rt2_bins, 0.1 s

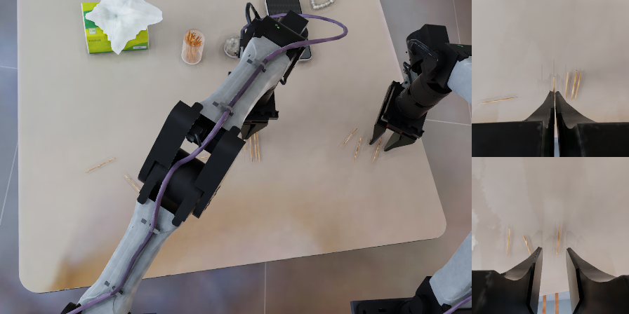R 344 -274 27, -1 0 -100, -48 -88 1, 27. L 359 7 30, 1 0 -100, -2 -100 0, 1. Camera 0 203 859, 34 -19 -92, -7 -98 18

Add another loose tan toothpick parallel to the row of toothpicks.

0 128 128 126 128 127 128 173 128 128 127 128 128 128 255
